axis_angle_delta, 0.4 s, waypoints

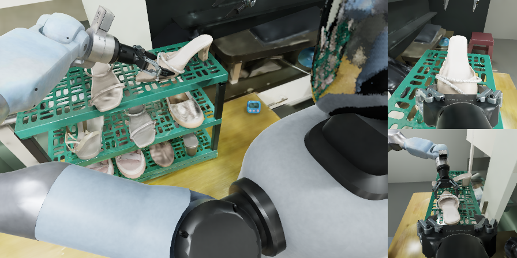R 546 -129 595, 5 85 -53, 100 -6 0, 87. L 529 63 468, 8 -82 -56, -99 -10 0, 93. Camera -70 266 887, 59 -29 -75, -44 -90 0

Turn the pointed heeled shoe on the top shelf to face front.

right position: 0.0 0.0 0.0; rotation: 0.23 -0.92 -0.31 0.1; gripper: 8.8
left position: 0.1 -0.1 0.0; rotation: -0.01 0.25 -0.97 0.3; gripper: 4.9
